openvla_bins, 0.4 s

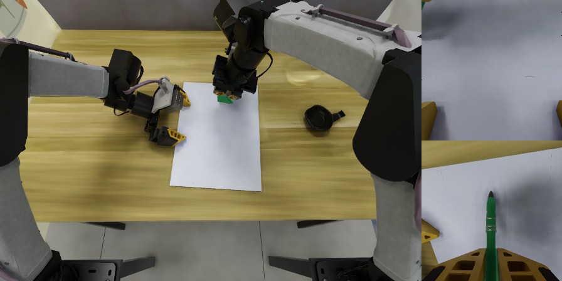R 34 -121 587, -26 31 91, 95 26 18, 7. L -70 -54 603, 85 27 45, -7 91 -41, 94. Camera 539, 1 -42 -91

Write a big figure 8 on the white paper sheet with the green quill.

128 130 131 130 127 128 0 128 128 128 128 128 128 255
